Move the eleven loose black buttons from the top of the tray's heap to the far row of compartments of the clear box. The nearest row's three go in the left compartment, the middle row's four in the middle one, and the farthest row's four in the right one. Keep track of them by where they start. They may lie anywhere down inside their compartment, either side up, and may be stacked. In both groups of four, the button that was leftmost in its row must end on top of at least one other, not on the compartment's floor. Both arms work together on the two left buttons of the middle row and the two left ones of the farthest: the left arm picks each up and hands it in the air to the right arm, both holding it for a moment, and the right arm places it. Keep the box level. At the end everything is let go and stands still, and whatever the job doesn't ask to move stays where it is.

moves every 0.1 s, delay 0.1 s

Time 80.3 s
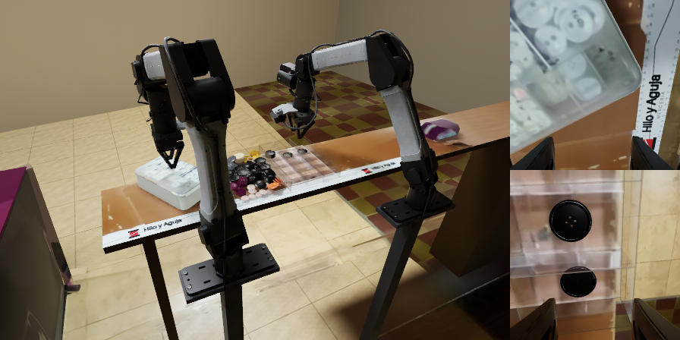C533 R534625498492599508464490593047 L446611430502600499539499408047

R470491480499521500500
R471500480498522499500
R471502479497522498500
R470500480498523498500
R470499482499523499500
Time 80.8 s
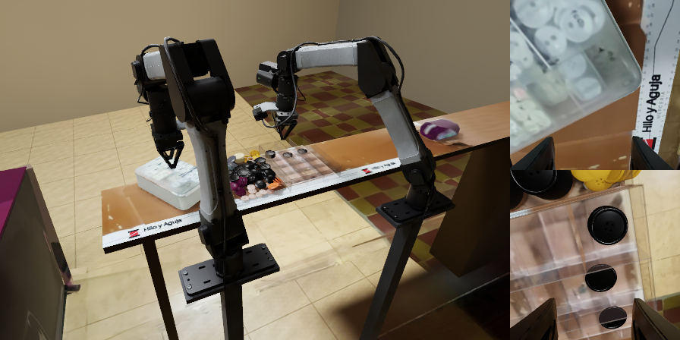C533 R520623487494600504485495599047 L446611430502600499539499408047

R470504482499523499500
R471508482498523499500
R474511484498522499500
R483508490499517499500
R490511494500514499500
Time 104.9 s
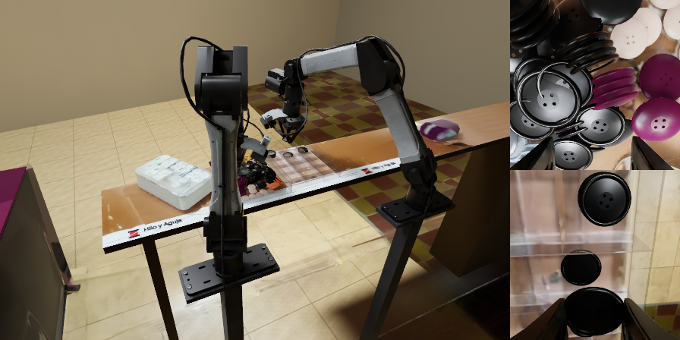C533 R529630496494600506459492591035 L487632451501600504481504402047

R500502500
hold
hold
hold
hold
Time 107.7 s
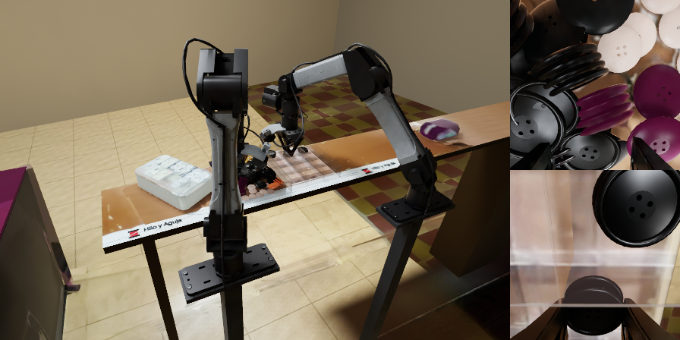C533 R531643494502600499459502591035 L487637450501600498480498402047

L499503499
L500503499
R500500499499500499514 L500503499499500500480
R500500499499500499514 L500503499499500500480
R500499500499500499509 L499503498498499501490
R498497501 L499503497498499501493
R498495501 L499503497498499501493
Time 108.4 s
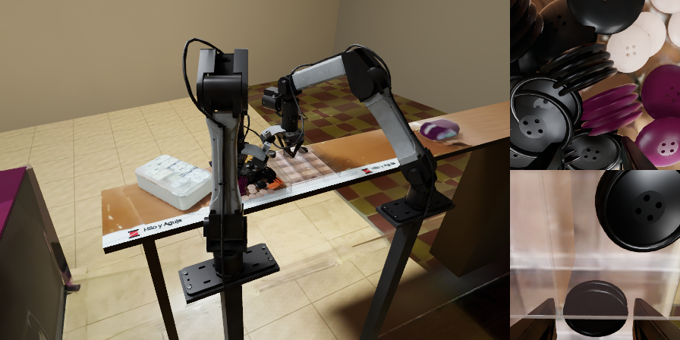C533 R531644494503600498459503591048 L487637451501600499480499402035

R497495502 L498503497498499501493
R496483503503500504500 L498495499501499501490
R494472505505500506500 L498487501504499501490
R493455506508500509500 L498470505510499501490
R491436507511500513500 L498453508516499501490
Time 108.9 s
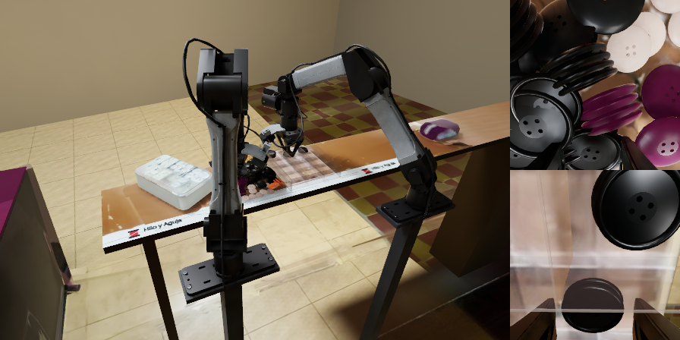C533 R530642495501600499459501591048 L487637451501600499480500402035

R491437507511497518510 L499450509518493496490
R494449504508495521510 L499456507517487490490
R499468499503493521505 L501469503513483485490
R504482494499491519500 L501475501512481482490
R502484490499490519500 L504473503512480480490
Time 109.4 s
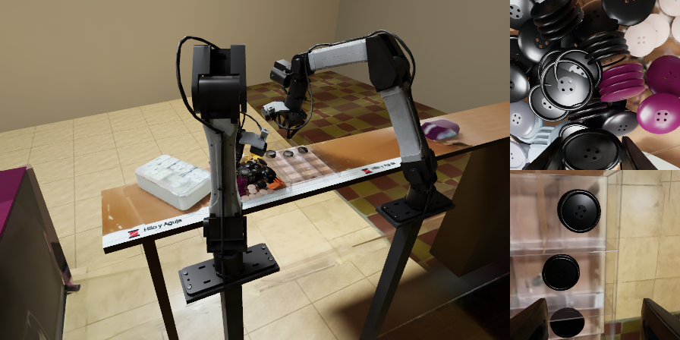C533 R527625498476597510458481589058 L486627452509599515492515401035

R500480487499488520500 L505470504512480478490
R497477484500488522500 L507470506512481477490
R496477482501487522500 L509470506511482476490
R497480479500487521500 L511471507510482475490
R497482478500487521500 L512471508510483475490
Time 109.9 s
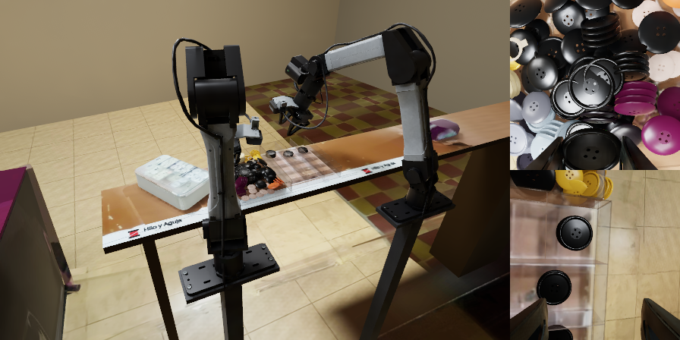C533 R525620496452587507455468583058 L487623453528592528520523405035

R497484478500487521500 L513471508509484474490
R497484477500487521500 L514471507508484473490
R497484476500486521500 L514471508507485473490
R497484476501486521500 L514470508507486472490
R498484476501486521500 L514470508506487471490
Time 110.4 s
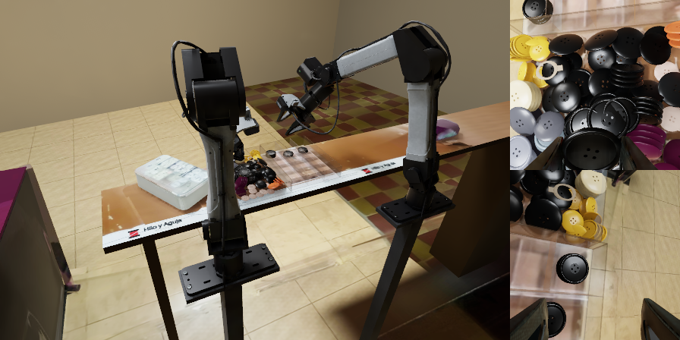C533 R523617491430572501454455576058 L491620457547578541544520412035

R498485475501486521500 L514470507505488471490
R498485474501486521500 L515470506504490470490
R499486473501485521500 L515470506503491470490
R500485473501485520500 L515471506502493469490
R500485474501485520500 L515473505500494469490
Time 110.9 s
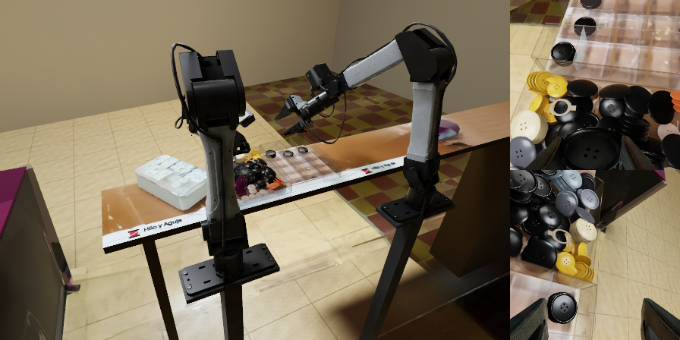C533 R520614486415551492457440568058 L495615462563557553559509420035

R500485474501485519500 L515476504498496468490
R500486473501485519500 L515480503496497467490
R500489473501484518500 L515481502493499467490
R500493473500484517500 L515481501491501467490
R499499474498484515500 L516482502490503467490
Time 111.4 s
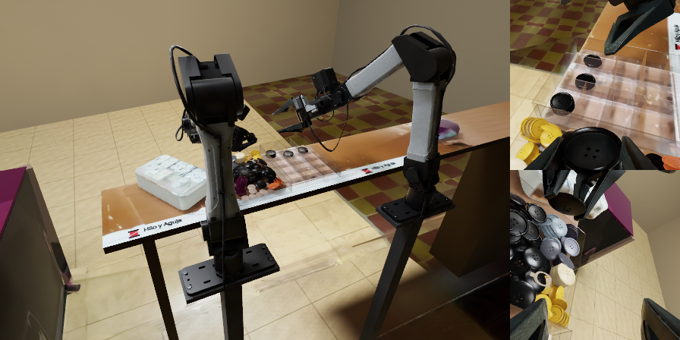C533 R516606481406527480466422553058 L499610467576531557562491422035

R499504474496485513500 L518484500488505468490
R502507478494488507500 L515489495486505475490
R501508479493489506500 L515491494483506478490
R499505481496489507500 L515489496487506482490
R498508481495489506500 L514490498489506483490
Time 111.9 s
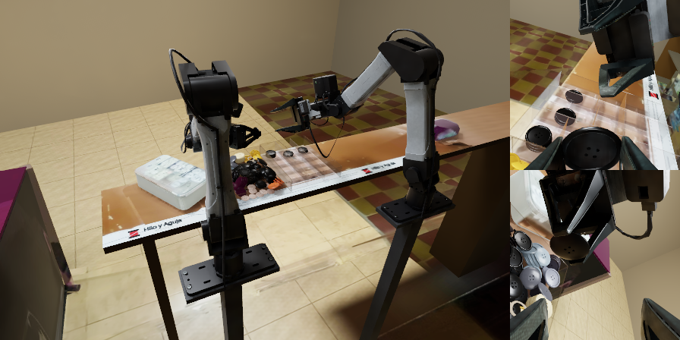C533 R514604478406511469476414544058 L503607470584510553554472421035

R498510480494489503500 L513493497488506485490
R497509481494490503500 L513495497487506486490
R497506482495490503500 L513494498488506487490
R497506484494491502500 L512494498488506488490
R498504487494493500500 L508495498489504491490
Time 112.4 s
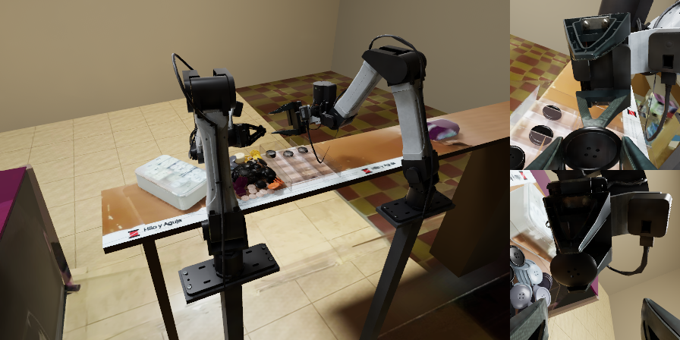C533 R512606475409502460480411541058 L507607470588500548544460420035

R499502489494495499500 L505493498492502494490
R499499491496497499500 L503491499496501497490
R499499492497498499500 L503491499
R499500493498498499500 L503491499
R499500493 L503491499
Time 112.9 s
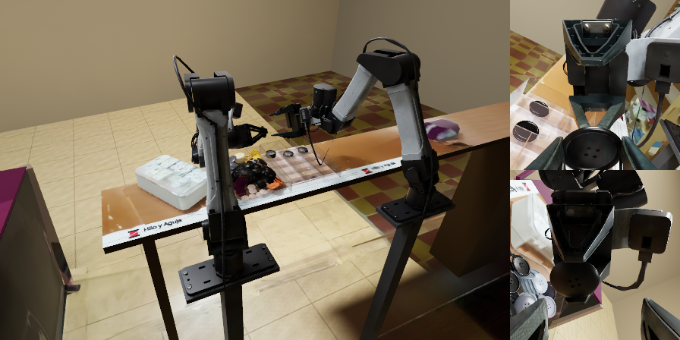C533 R512606474410501457479412543058 L507608470588500547541451423035

R499500494 L502491499
R500500496 L501491500
R501500498 L500491500
L500491500503501501490
L500492500503500501490
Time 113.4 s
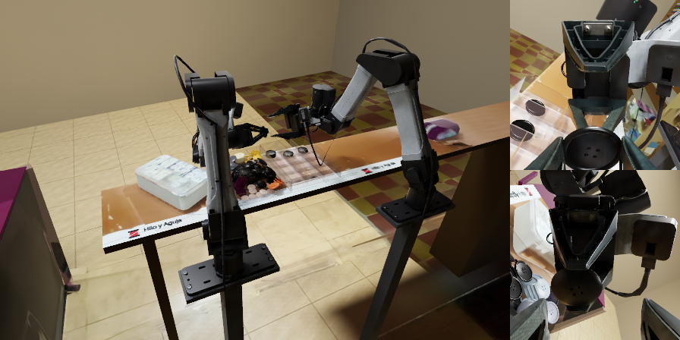C533 R512606473410501456478413544058 L508607470589500546540450423035

L500495501
L500497501
hold
hold
hold
hold
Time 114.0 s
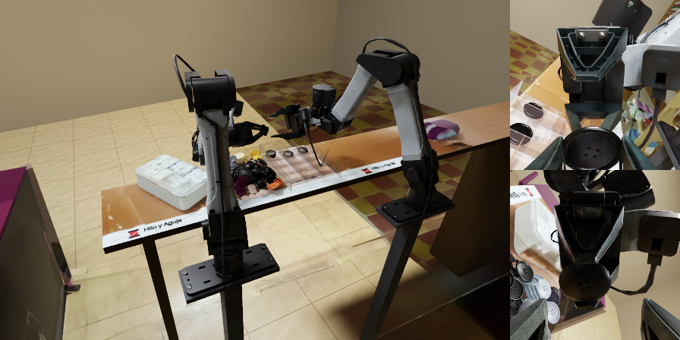C533 R512607473410501456477413544058 L508606470589499546540451422035

hold
hold
R497500496
R495501492
R493501491
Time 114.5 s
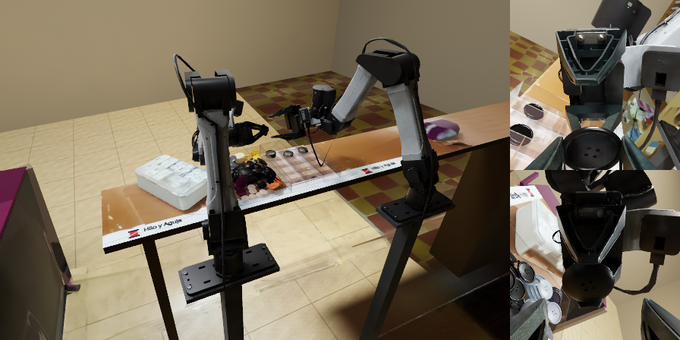C533 R512607471411501455477413544058 L508606470589499546540451422035

R492500494
R491498498
R490498499
R490498500
R489498500
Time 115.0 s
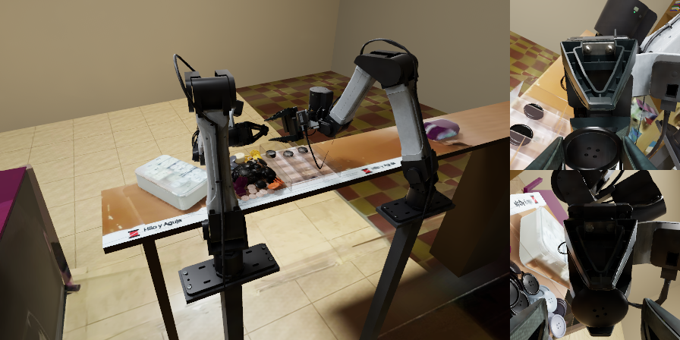C533 R509607468411501454476414544058 L508606470589499546540451422035

R491498502
R493498504
R495498505
R495498506
R495498505
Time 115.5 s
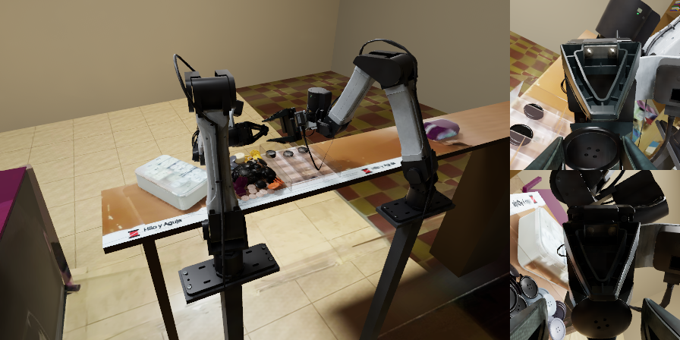C533 R508607467411501455476414544058 L508606470589499546540452422035

R496498504
R497499503
R499501501
R499502500
R500503500
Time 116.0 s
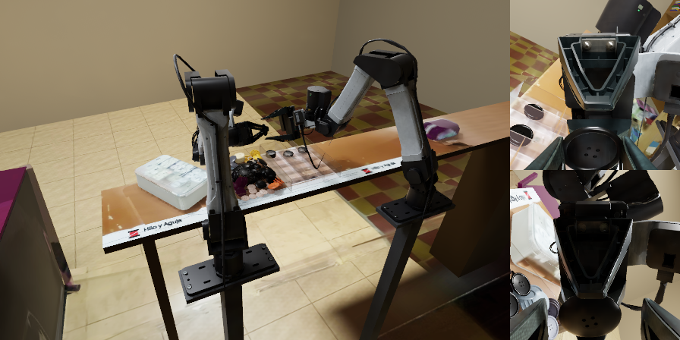C533 R507607468410501456477413544058 L508606470589499546540452422035

R500502500
R500502500
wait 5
R500500500500500500471
R500500500500500500471
R500500500500500500485
R500500500500500500494
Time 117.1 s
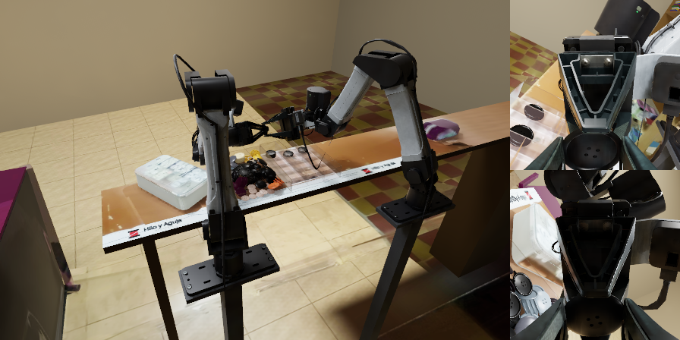C533 R507607468410501456477413544035 L508606470589499546540452422035

R500500500500500500494
R500500500500500500494
R500500500500500500504
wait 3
L500501500500500500515
L500500500500500500515
L500501500500500500511
hold
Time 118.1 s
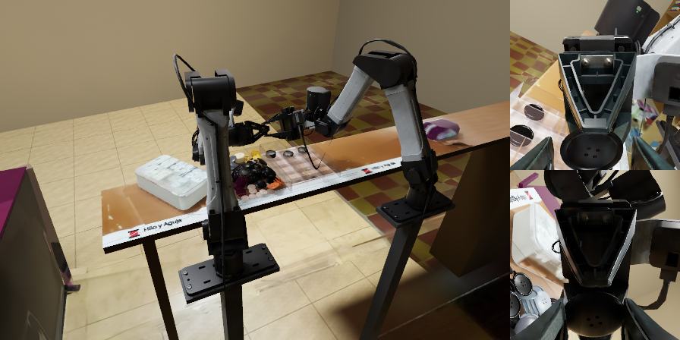C533 R507607468410501456477413544035 L508606470589499546540452422049

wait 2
R504500502 L494501497
R507500503 L489501495
R515500507 L479501490
R521500509 L469501485
R522503513498504494500 L474505485501499503500
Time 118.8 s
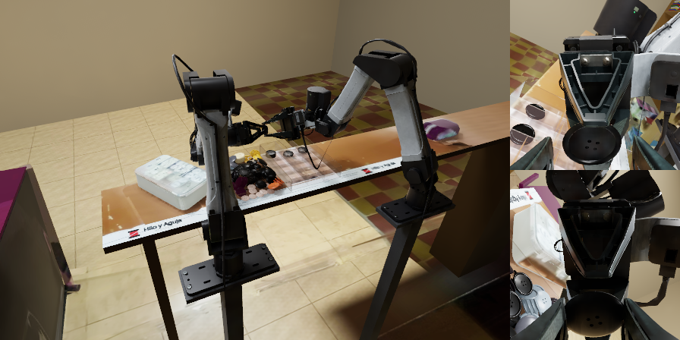C533 R508607470410501456477413544035 L503605469589499546540453422049

R520506512496508489500 L486509485503499507500
R517501511500510488500 L495511485508498513500
R515494514504513488500 L495510487516497518500
R513495519506514487500 L492510491522497524500
R511495522507515487500 L490512495522497527500
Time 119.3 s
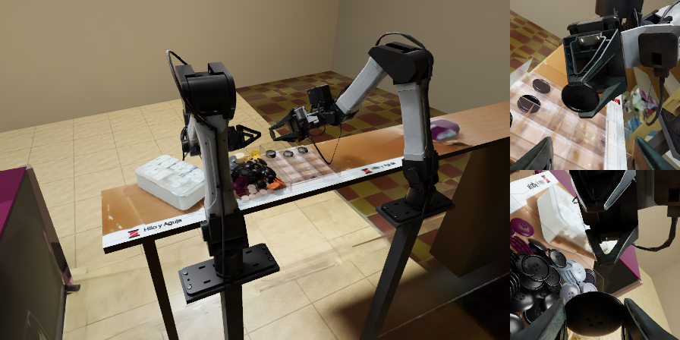C533 R515614472409521464461431560035 L502610463588511547545450427049

R509493526508515487500 L489511498523498531500
R509492527507515486500 L488509500523500533500
R509492527507515485500 L488511501520501533500
R509493527506515485500 L488512501518503533500
R510493527506514484500 L490513500514505532500
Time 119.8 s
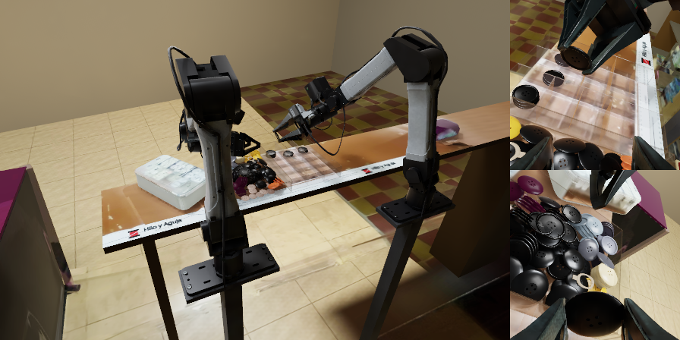C533 R518618478413545478454443568035 L500614460580533550558479421049

R510494526505514483500 L490513499511506532500
R510493526505514483500 L492513499510508531500
R509492525505513483500 L493513499508509530500
R509493525505513482500 L493513499506510529500
R508496523504513481500 L493513498505511529500
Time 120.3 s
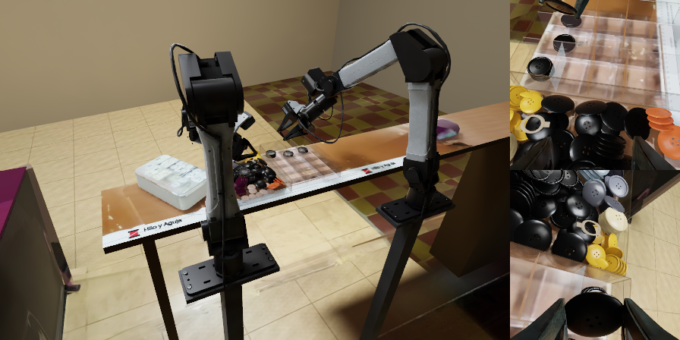C533 R523620486428568491450457575035 L498618458568558545552504415049

R507502521502513480500 L492512498504512528500
R507509519500513479500 L492512498503512527500
R508512519500513479500 L492512499503513526500
R508511519501513479500 L492513498501514526500
R507511517501513479500 L492514498500515525500
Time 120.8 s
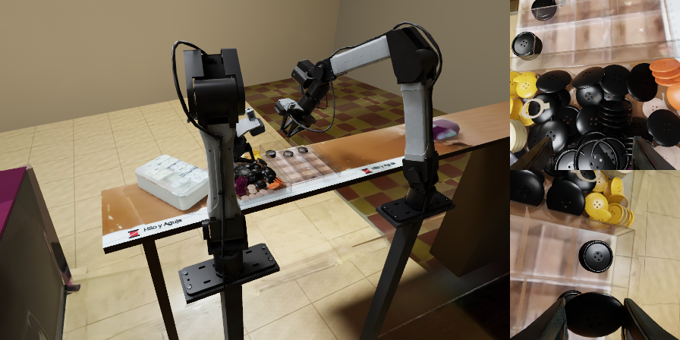C533 R527623492451587498449473582035 L497622457552577536533520408049

R506512516501513478500 L492515498499516525500
R505514512501513478500 L493518498497516524500
R504515511502513478500 L493521497495517523500
R503515508502512478500 L492522497494517522500
R503514508502512480500 L492521498494516520500
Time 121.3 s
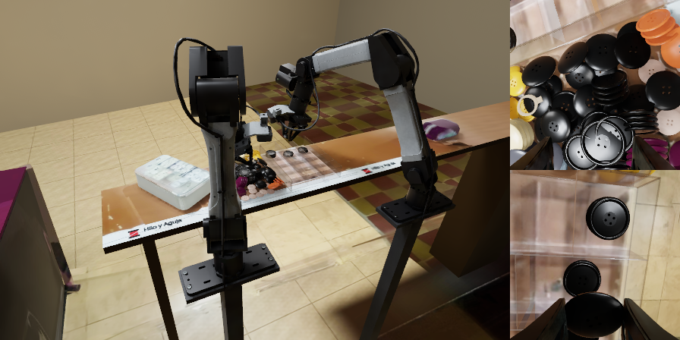C533 R529629494482598501453491588035 L497624456534590525505525403049

R502510508503510485500 L493518498495513516500
R502505507503507492500 L494517498494514516500
R501500506503505497500 L494518497493516517500
R501498504502504499500 L495519498492518518500
R500498502501503500500 L494520497491519519500
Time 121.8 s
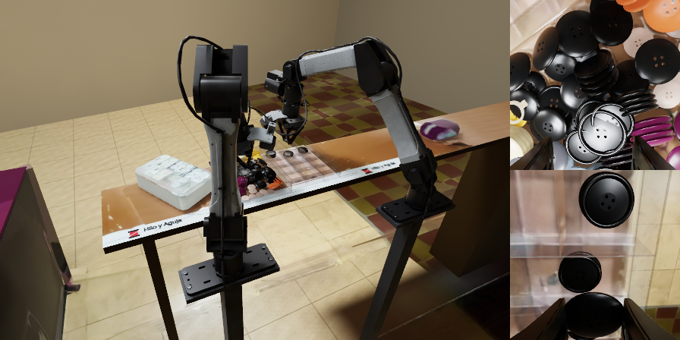C533 R529631496495600505457493590035 L496627457519597516481520404049

L493519497491520519500
L493519497491521518500
L493516497493515513500
L493513497494509508500
L494511496495504505500
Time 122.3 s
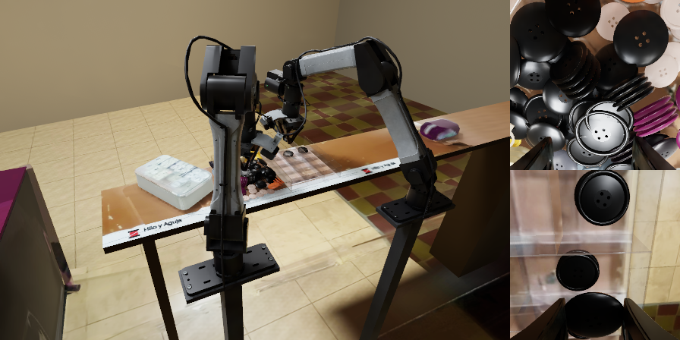C533 R529631496495600505459493591035 L496630457503600508459508409049

L496510496496502503500
L497511496495501502500
L498511495495501501500
L499510496496500501500
L499505497
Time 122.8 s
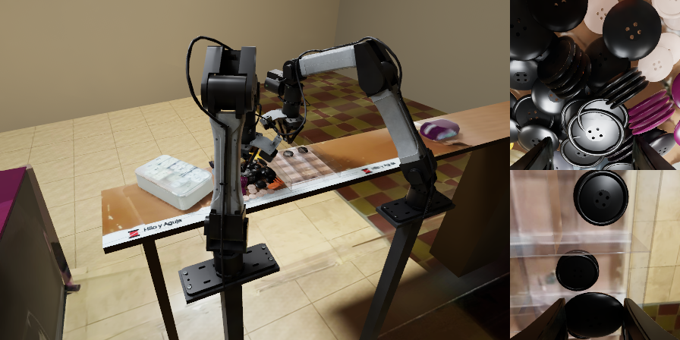C533 R529631496495600505459493591035 L495632456501600505457505410049

L499503498
L500502498
L500502498
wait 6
R500504497 L502512495496500500500
R499506496499500499500 L504521492493500500500
R501507494 L504522492492500500500
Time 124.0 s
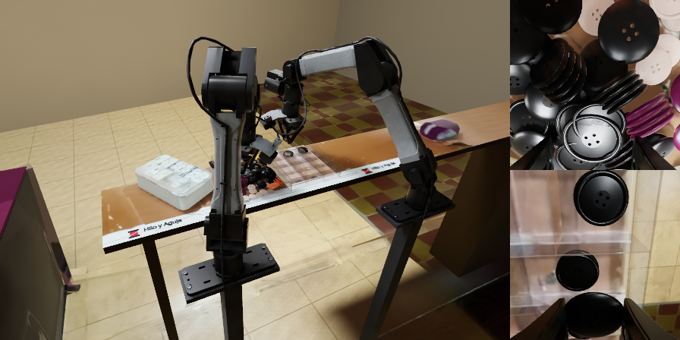C533 R529631496495600505459493591035 L495635455500600501457501410049

R502514494497500497500 L503514494495500500500
R504520495496501496500 L502505497
R505523495495501495500 L502504497
R505522495496501495500 L502504497
R504516496497501497500 L502504497
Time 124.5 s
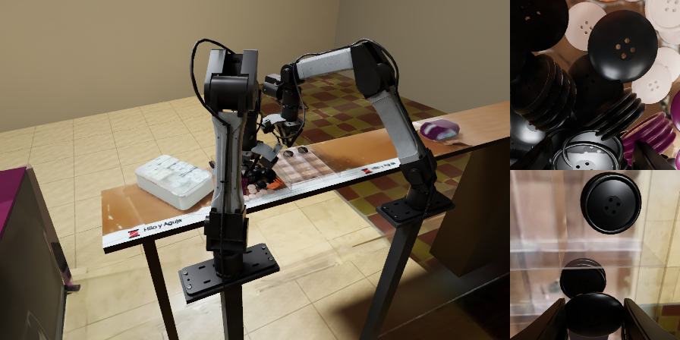C533 R529636495498600502459497591035 L495637455500600498456498410049

R503513497498501498500 L502504497
R505513496497501497500 L502504497
R505516495496501496500 L502504497
R505518495496501496500 L502504497
R504516497497501497500 L502504497
